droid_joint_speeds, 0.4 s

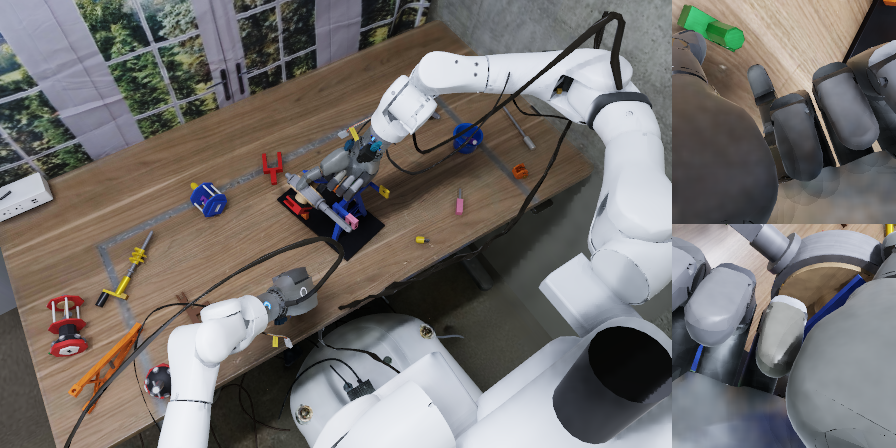R joints 28 -52 -86 -109 141 -47 -46, 479 32 243, -19 91 -37, -9 36 93, 77, tips -69 -111 238, -70 -206 237, -24 -130 145, -1 -129 144, 15 -132 138. L joints 62 64 8 -125 90 -56 9, 367 167 58, 48 12 -87, 22 -97 -1, 36, tips -57 146 222, -57 191 222, -26 152 124, -7 162 127, 13 158 114. Camera -15 290 1093, 42 -27 -87, -54 -84 0

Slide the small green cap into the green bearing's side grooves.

[0.00, 0.00, 0.00, 0.00, 0.00, 0.00, 0.00, 0.63, 0.000, 0.000, 0.000, 0.000, 0.000, 0.000, 0.000, 0.000, 0.000, 0.000, 0.000, 0.000, 0.000, 0.000, 0.000, -0.04, -0.03, 0.09, 0.07, 0.15, 0.04, 0.13, 0.59, 0.000, 0.000, 0.000, 0.000, 0.000, 0.000, 0.000, 0.000, 0.000, 0.000, 0.000, 0.000, 0.000, 0.000, 0.000]
